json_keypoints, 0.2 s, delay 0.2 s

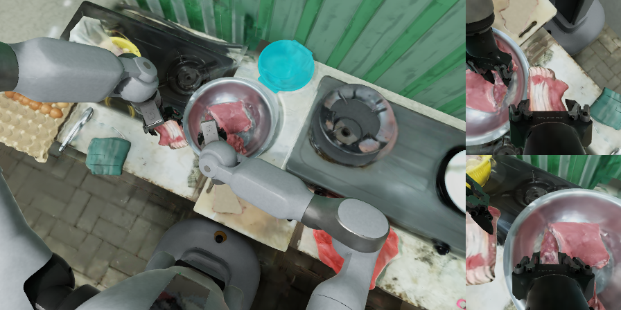R 481 183 49, 45 35 -82, 61 -79 0, 38. L 403 294 115, -6 -8 -99, -75 66 -1, 78. Camera 237 -18 988, 20 10 -97, 42 -91 0
{"right": {"points": [427.2, 141.5, 147.9, 463.8, 206.2, 49.3, 499.1, 160.0, 49.2]}, "left": {"points": [410.0, 303.3, 234.2, 366.0, 325.7, 114.4, 439.7, 261.6, 115.2]}}

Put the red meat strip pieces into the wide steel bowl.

{"right": {"points": [429.6, 143.0, 131.6, 461.5, 214.3, 33.2, 506.6, 155.3, 33.2]}, "left": {"points": [413.3, 300.7, 233.8, 373.2, 326.6, 114.2, 436.4, 258.0, 114.6]}}
